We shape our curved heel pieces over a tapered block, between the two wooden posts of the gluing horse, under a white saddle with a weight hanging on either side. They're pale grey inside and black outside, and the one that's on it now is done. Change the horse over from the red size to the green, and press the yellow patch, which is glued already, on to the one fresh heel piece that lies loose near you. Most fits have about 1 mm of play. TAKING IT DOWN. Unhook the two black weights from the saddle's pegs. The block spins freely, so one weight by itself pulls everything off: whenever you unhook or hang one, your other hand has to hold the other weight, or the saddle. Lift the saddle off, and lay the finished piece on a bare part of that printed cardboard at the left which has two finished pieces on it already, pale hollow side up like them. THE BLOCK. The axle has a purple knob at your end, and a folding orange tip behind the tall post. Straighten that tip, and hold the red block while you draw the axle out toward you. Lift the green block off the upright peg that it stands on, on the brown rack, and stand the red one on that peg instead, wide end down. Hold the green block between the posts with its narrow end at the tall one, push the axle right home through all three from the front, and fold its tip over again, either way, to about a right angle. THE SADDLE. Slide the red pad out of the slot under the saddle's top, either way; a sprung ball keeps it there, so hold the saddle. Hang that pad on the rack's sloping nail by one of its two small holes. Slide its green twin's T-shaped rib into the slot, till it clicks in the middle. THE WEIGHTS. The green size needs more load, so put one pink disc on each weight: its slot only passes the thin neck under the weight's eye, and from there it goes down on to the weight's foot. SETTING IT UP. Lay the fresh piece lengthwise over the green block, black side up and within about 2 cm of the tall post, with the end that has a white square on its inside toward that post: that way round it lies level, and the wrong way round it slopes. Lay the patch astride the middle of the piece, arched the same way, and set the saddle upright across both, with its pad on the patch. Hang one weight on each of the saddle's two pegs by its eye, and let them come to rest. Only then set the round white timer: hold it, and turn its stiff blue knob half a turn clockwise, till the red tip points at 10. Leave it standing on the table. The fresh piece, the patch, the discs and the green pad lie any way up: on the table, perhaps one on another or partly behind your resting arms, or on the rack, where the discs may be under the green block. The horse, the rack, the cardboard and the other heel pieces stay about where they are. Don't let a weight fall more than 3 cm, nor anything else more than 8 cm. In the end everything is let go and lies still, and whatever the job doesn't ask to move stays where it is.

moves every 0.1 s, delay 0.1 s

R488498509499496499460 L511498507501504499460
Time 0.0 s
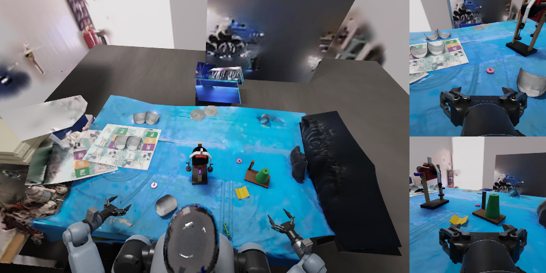C552 R616785333469528591595499532103e566769214 L394786349536559572589502454104e411761220

R477496519499491498460 L523496515501508498460
R470494525499488498460e530489495 L529494519501510498460e474491509
R481496515499493499468e528484487 L517497511501506499467e477486500
R480500512498493499480 L516500509500506499480
R475499517498490498490 L523499513500509498489
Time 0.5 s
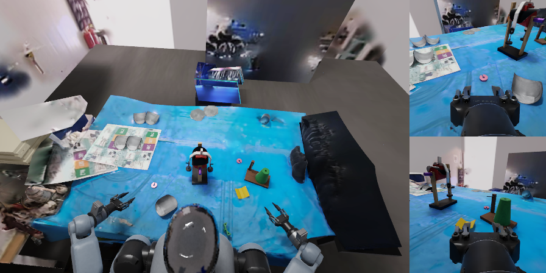C552 R606784341458531585589498545047e575766213 L404784355546557568583501444047e403758223

R470494524499488498500e532491507 L528495518501510497500
R482496514499493499500e526489499 L517497511501506498500e481490507
R481499512498493499500 L517497511501506499500e479488507
R476499517498491498500 L521499513500508499500
R471494524499489498500 L528496517501510497500
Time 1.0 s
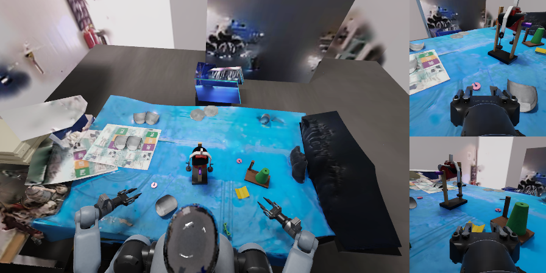C552 R594782351446534577581497558045e586763216 L415782362557554562574499432044e394755229

R481496515499493499500e523493509 L516497511501506498500
R482497514499493499500e525491510 L516498511501506499500e483492514
R476499517498490498500 L523497515501509498500e479490521
R471495523499489498500 L527496518501510498500
R483497515500493499500 L515498511501506499500
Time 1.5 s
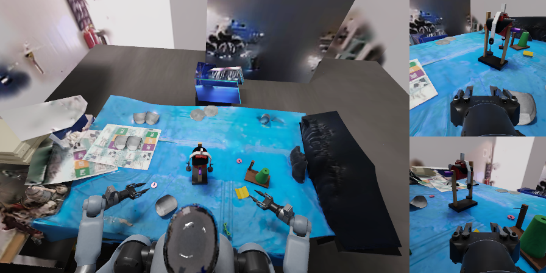C552 R582779360435537567570496571045e598761225 L427780369568551554563498422044e386754240

R483498514499493499500 L516497511501506499500
R477499518498491498500e525492526 L523496514501508498500
R472494524499489497500e528490534 L528494518501510497500e484493533
R484498514499494499500 L516497511501506498500e487491520
R483497515499494499500 L514498512501506499500
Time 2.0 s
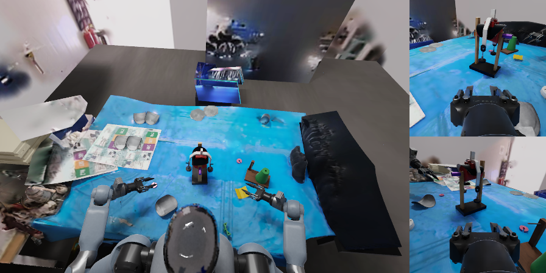C552 R572777368428540557560495580045e608758238 L437777376575547546553498415044e381753253

R477498518498491499500 L522498514501508499500
R472494524499489498500e519491544 L526494519501510498500
R485498515499494498500e515490526 L516497512501506499500
R485498515499494498500 L515497512501505499500
R478498519498491498500 L522497514501508498500e497497531
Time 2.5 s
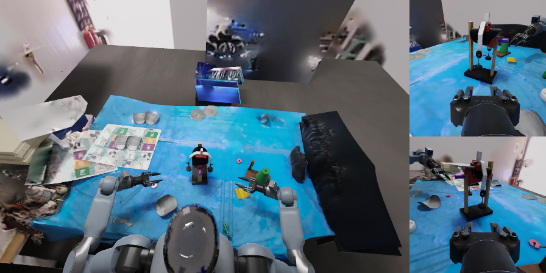C552 R561777376422543545548496587045e614756253 L447776382582545537542498409044e379752266

R473495524498489498500 L526494518501510498500e498496540
R485497516499494499500 L514497512500506499500
R484497516499494499500e506490530 L515497512501506499500
R478499518498491498500e505487540 L521497515501508498500
R474494524499489498500 L527495519502509497500
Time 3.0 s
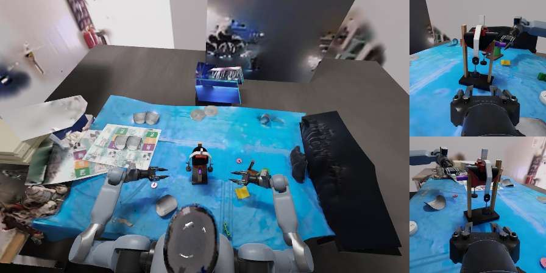C552 R549775386417546531534497594045e615754271 L458774389588541525528498404044e380752280

R485497516499493499500 L515497513501505498500e501493525
R484497516499494499500 L515497512500506499500e500491526
R479498519499492498500e496485541 L519498516501508500500
R473494522499490498500e494481546 L525495518502509498500
R486497517499494498500 L515498512501506498500
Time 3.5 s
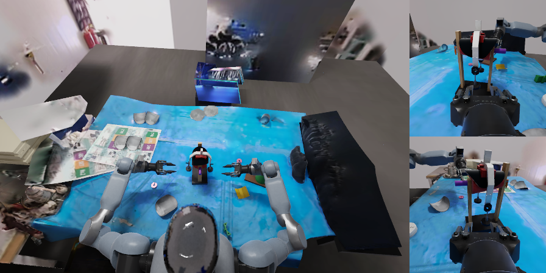C552 R538773394414549517518499598045e612750290 L469772395592538513514500401044e385751296

R489498514499495499500 L511498511500504499500e502490521
R489501511499495499500 L511499510500504499500e500487520
R487498512499495499500e498483524 L511498510501504500500
R491499510499496499500e502480520 L509499508500503499500
R496500509500497498500 L508499505500503499500
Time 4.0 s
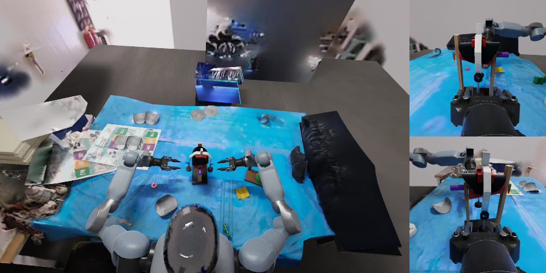C552 R531772400414550508509500600045e609744303 L475770400593536507507501400044e388748306

R496500507 L505501505e498489511
R495500505499498500500 L504500504500502500500e495486510
R497500504e503486510 L502501504
R497500505500498499500e505483509 L503500504500502500500
R500501504 L504500502
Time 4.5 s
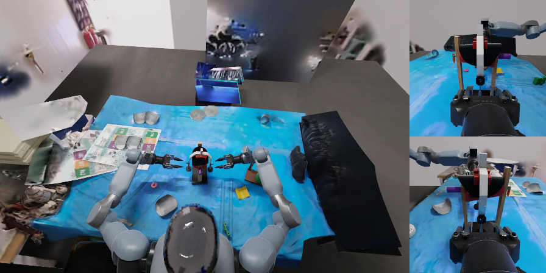C552 R529771402414551505506500600045e609739309 L478770402593535504504500400044e388745311

R497499504 L504500503501502500500e498491507
R497500503500499500500 L502500502e495488505
R499500502e502491505 L499501502
Re504491503
R503501501
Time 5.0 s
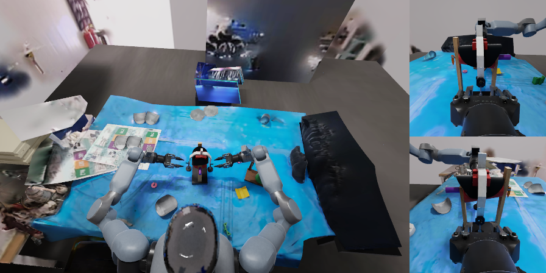C552 R527771403414551504504500600045e609736311 L479770402593535502502501400044e389743313

hold
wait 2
R496503500 L506502500
R490505500500499500500 L513503501
R487506498 L516504500499501500500
R489507498499498499500e499494505 L514503499
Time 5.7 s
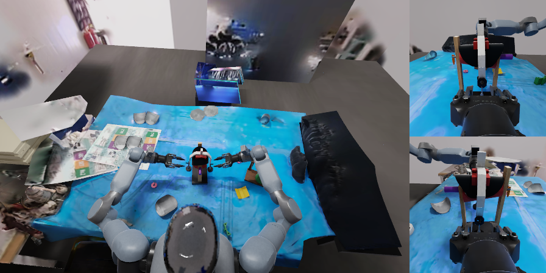C552 R525772403414551503504500600045e609735312 L482771403594535502502501400044e389743314

R492506498e502491505 L510502500e499494505
R496502500 L506502500e496491503
R498502499 L504502499
R496502499 L505500500
R494502499 L507500500
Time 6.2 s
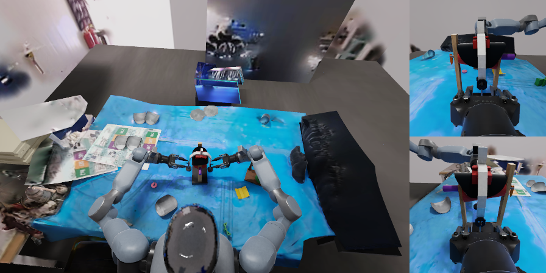C552 R523774403414552503503500600045e609734313 L485772403593536502502500400044e389742316

R494503498e502492504 L508500499
R494504498500499500500e502491504 L507501499e500494505
R497503498 L506501499e499493505
R498500500500499500473 L503501499499501501473
R499500499499499500473 L501499500500501500473
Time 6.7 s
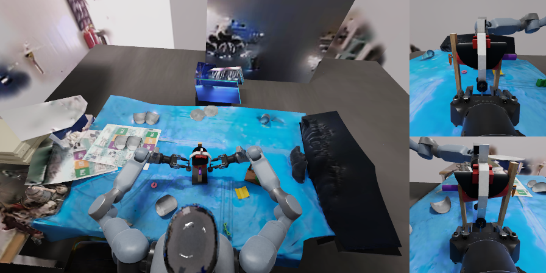C552 R520775403414552502502500600039e609732314 L488773403593536501501500400038e389741316

R499500499500500500480 L501499500500500500481
R499500499500500500491 L501500499500500500490
R499500499500500500491 L501500499500500500490
R499500499499500500491 L500500499500500500490
hold
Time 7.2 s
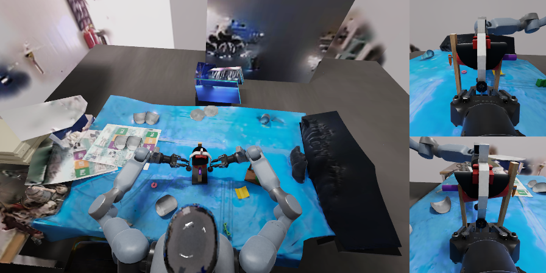C552 R520775403414552502502501600028e609732314 L488772403593536501501500400028e389740317

hold
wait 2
R504498500 L496497500
R507496500 L493494501
R514495502 L486492501
R520495502 L482491501
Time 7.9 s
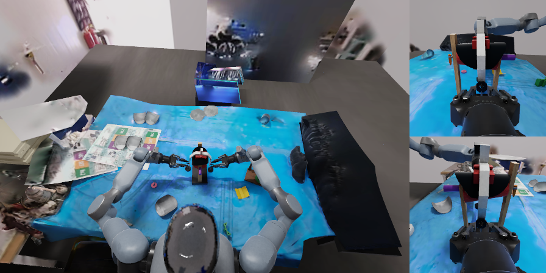C552 R522774402415552500501502600028e610731313 L486772402593536501501500400028e388739316

R525497503501503500490 L478494502
R527500504501505500490e514491490 L477498502
R521511505501511501490e519497479 L481512503500498499490e493495495
R516521504500516500490 L485525504500496499490e495500493
R511527499499518501490 L488536502500495500490
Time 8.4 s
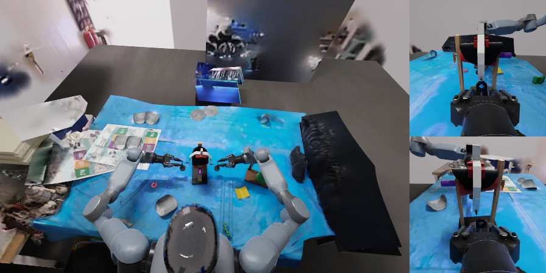C552 R534778405416552515517501598028e616730307 L476775403594535504504501400028e385738314

R509524500500517501490 L490535501500495499490
R504513498500510501490 L493522500499497499490
R503512499501509501490 L495517501
R505514503501511501490 L497516502501498499490
R506517499499509500490 L497517501
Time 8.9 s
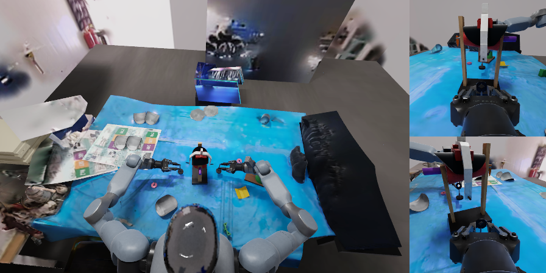C552 R538788406421551534540501592028e621734295 L473787404594534509509501400028e386741311

R502512499500504501490 L498516500
R501508501e497509495 L500511502
R502509502501502500490e497509496 L500511500
R502506501 L499508499
R501504501 L500507499
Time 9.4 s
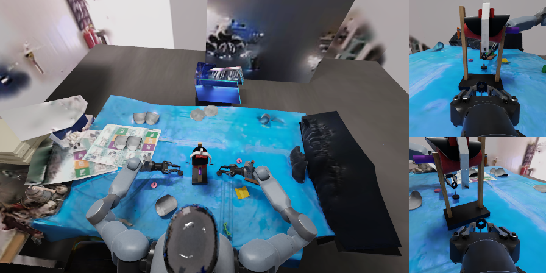C552 R539794406422551538544501590028e621737292 L472793404593534510510501401028e387743311

R500503501 L501506500e499496503
R501504502 L501506500e499496503
R501505501 L499505501
R501506501 L499504502
R501506501 L501504501
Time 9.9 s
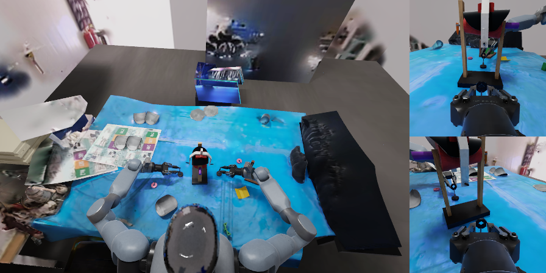C552 R538795406422550538544501590028e621738292 L471796404594534510510500401028e387743312

R501504501500500500517 L501503500500500500516
R501501501500500500517 L500501500500500500516
R501500500500500500514 L500500501500500500514
R501500500500500500505 L501500500500500500505
hold
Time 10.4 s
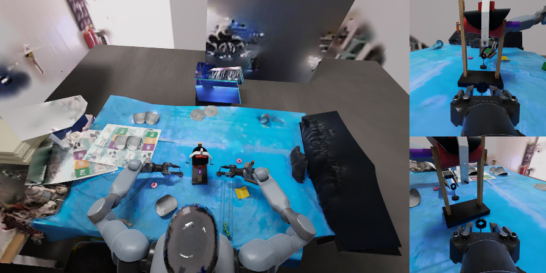C552 R538796406422550538544501590043e621737291 L472796404594534510510500401043e387742312

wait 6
R506485498 L494486500
R511470495 L488473499
R515468501500507500513 L490463502500499499500
R513478505499512500513 L498460505
R508490501498509500509 L502468503500499499500
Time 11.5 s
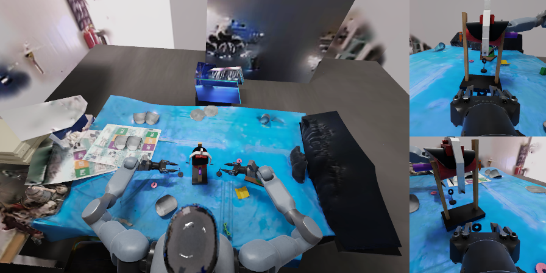C552 R545787407426551545553502585053e625734287 L469785404594534510511499401043e384739311

R506495503498509500500 L505468506499498498500
R508498507498512500500 L509467507498498497500
R507501505498512500500e501507488 L511465508499498497500
R507501505498512501500e500508489 L510465508500498498500
R507500506498512501500 L510464508499498498500
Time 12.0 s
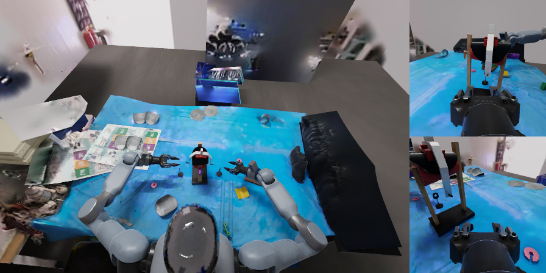C552 R550786410437552557569505572055e626734282 L473770407594531513515495401043e382735311

R507501506498511500500 L511464508499498497500
R508500506498512500500 L511465508
R508501506498513500500 L512466507500499500500
R506501505498512500500 L513464507
R505502505498511500500 L515465504501500503500
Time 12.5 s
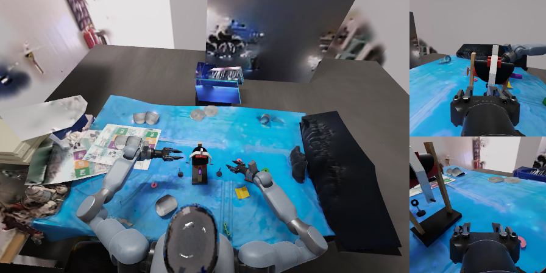C552 R556786415451555568584507554055e626736279 L479753411594529515517493402043e382732314

R506502506498512500500 L517466503501501505500
R506502505498512501500e499501501 L519467502502502505500e507493513
R505503504498512501500e499500503 L522471498502504507500e509492516
R507504505498512499500 L524472494502505508500
R504503505498511499500 L523471493502505507500
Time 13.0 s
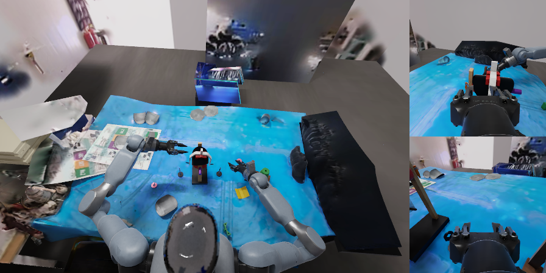C552 R561788418468557576594508533055e625739279 L488738411591540512514497401043e385727321

R503504504497511500500 L525481487500508506500
R505505504497512500500e495504508 L528487481499510506500
R505505504498512500500e496501510 L527490481499509506500
R506505506498514499500 L514494490500505504500e503482510
R506508507497517500500 L504497497e497483503
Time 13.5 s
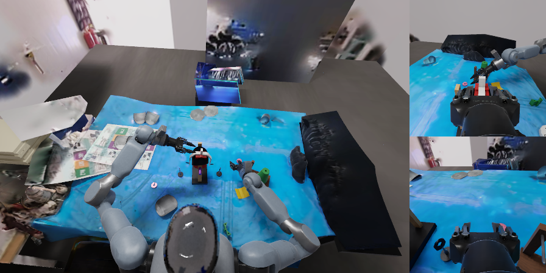C552 R566791421488561578599508510055e620743284 L500732403588548499501497400043e389721328

R505510506496517500500 L498500502
R508512505496518500500e483512519 L498500502
R509514505496518499500e482509522
R508512507496518498500 Le496490499
R506514506496518499500 Le495487499
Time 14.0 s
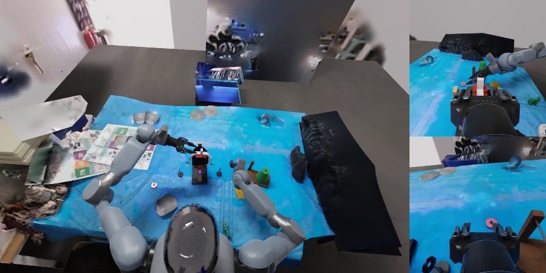C552 R571796424514566574597506476055e610751292 L500732403588548499501497400043e389717329

R507514506496518500500
R509513505496517500500
R508510505497515499500
R507509504497512499500e482502517
R504505503499506500500e492498511 Le496488499
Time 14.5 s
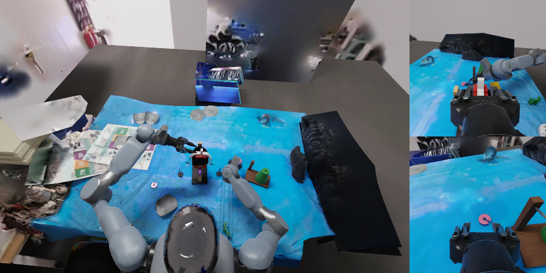C552 R574802426534570563587503450055e598757302 L500732404587549499501497400043e388714329

R504503502499505499500 Le496487499
R503505501498506499500
R501505502498506500500
R503505502499506500500
R504505502499507499500
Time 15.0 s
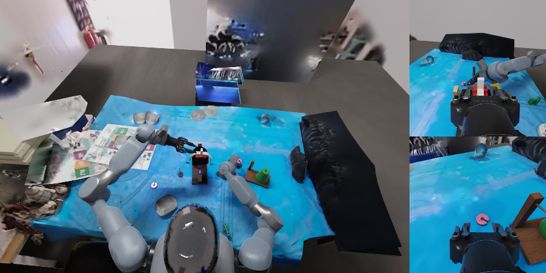C552 R576804427540571558581502442055e593757306 L500732404587549500501497400043e387712329

R504504502499506499500 Le497489500
R502501501499503500500 Le497490499
R502500500
hold
hold
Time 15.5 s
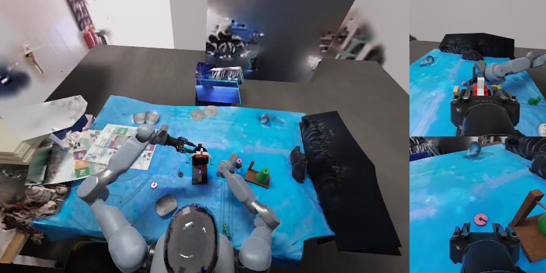C552 R577805427543571555578501438055e590757308 L500732404587549500501497400043e386710329

hold
hold
hold
hold
hold
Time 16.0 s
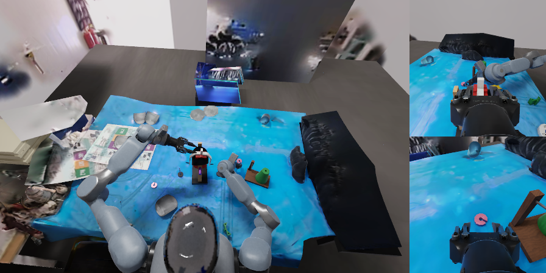C552 R577805427543571555578501438055e589757308 L500732404587549500501497400043e387710329

hold
R505506506500501500500 L508503501
R508512510500502500500 L515506501500502500500
R508510508 L514505499
R506508506 L511507500
R505507507 L510506501
R505508506 L512507499
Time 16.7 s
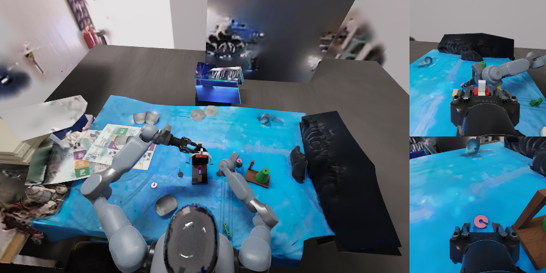C552 R580810431544572554577501436055e588757310 L506734404587549499500497400043e389710331

R503505503 L507506499
R501503502 L505505498e501494502
R501502503e495503500 L506505498e501493502
R501502503e495503500 L505504499
R501504501 L506502499
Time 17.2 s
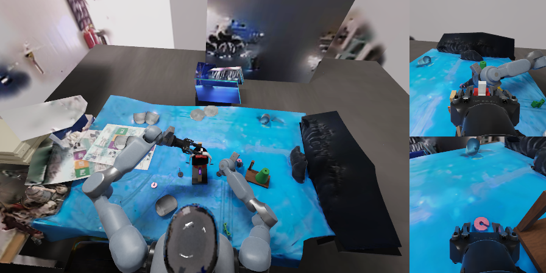C552 R581811433544571554577501436055e587757311 L508736404587549499500497400043e390709333

R502504500 L507503499
R502504501 L507503498
R501503501 L505503498
R500502500500500499472 L503503498500501501466
R500500500500500499472 L502502498500501501466
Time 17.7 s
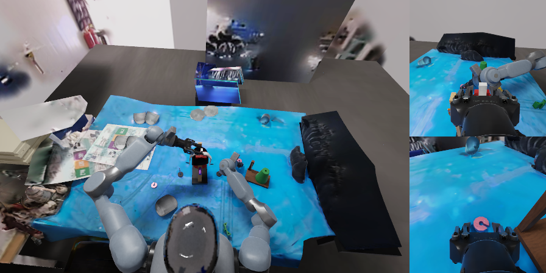C552 R581812433544571554577501436049e586757311 L510737405587549499500497400035e391710333

R500500500500500500480 L501501498500500500474
R500500500500500500489 L500500499500500500489
R500500500500500500489 L501500499500500500489
R500500500500500500489 L501500499500500500489
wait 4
R500488500 L501489500
R499477499 L502478501
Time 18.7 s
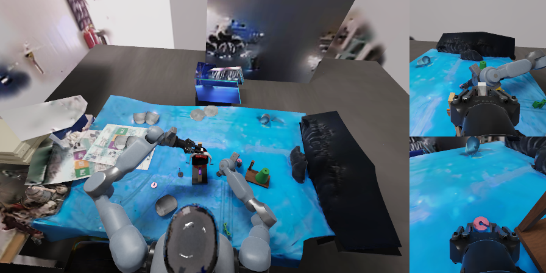C552 R581812432545572553577500436040e587758310 L510737404587550499500497400020e391709334

R491476492501495500490 L503465501
R483484484502491500490 L504457502
R479493476500490500490 L503457503
R484497484500493500490 L502472503
R484496485501493500490e508506485 L502473502
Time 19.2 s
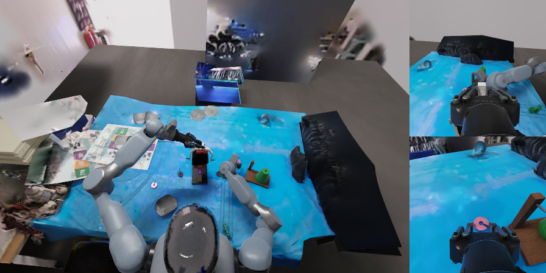C552 R575805426539571558583500445040e593758304 L512721404587550499500498400020e393702336

R481497479500490500490 L502468502e504479504
R476498473500488501490 L504457503e505473505
R484496484501493501490 L501472503
R482498482500492500490 L496488514502496499490
R478497476500489500490 L491496524502491498490
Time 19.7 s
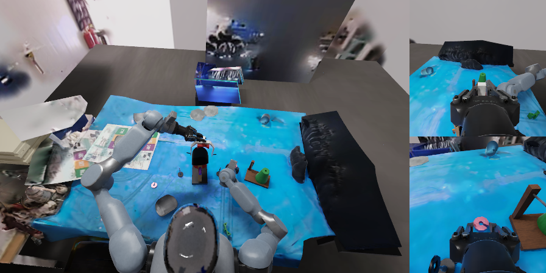C552 R568803417530571564590500457040e599759296 L513709406587549500501499400020e393696336

R475498472500488500490 L489495528503490497490
R475497473500488501490e520491485 L487502528504490496490e490501492
R475497473500488501490e521489487 L487510529504489496490e489504491
R477496473501488500490 L483519530503488497490
R483498483501492500490 L492510516502494498490
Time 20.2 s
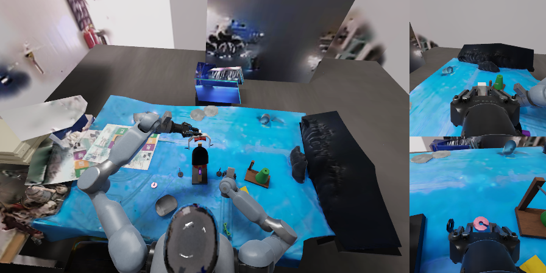C552 R556803403516571568597501477040e607756289 L506713422587544521522504402020e390699334

R484498483500493500490 L491511513501495498490
R480497479500491500490 L487513519502493497490
R476498474500488500490e516487492 L481522524502491497490
R484499483500492500490e514486498 L488513515501494499490e495502495
R490499500501497500490 L489512512500495499490e495500496
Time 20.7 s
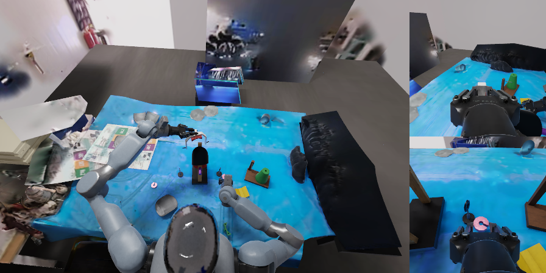C552 R548803394507572569600500491040e612753286 L500722430585542531532504405020e387704331

R490500511 L485516515501494499490
R490503513500499500490 L479526517500493499490
R495502508e499495511 L486518511499496499490
R498500504e504492508 L487516511500496499490
L483518514501495498490
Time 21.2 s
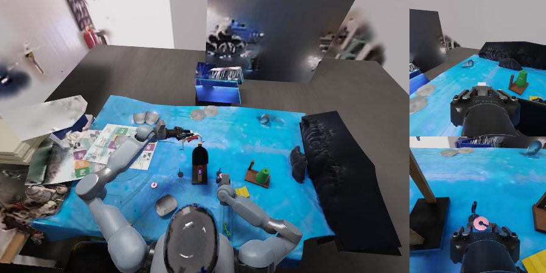C552 R544803398505572570600500492040e611752289 L494731436583540538540504408020e385707329

L478527516499494499490
L484517512499496500490
L485515510500497499490
Re505493503 L482519511501496499490
Re505492504 L476529513499495500490
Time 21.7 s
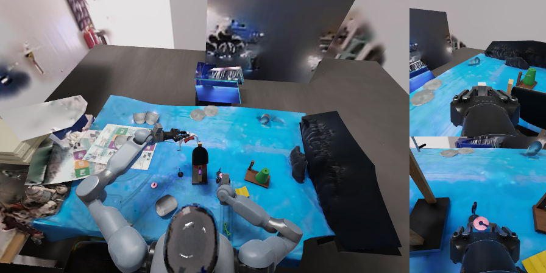C552 R544803398505572570600500492040e612751290 L486742441581540543546503411020e385710327

L483518509
L484516509e502511499
L481520509500499499490e503514499
L475527512499497499490
L483516509
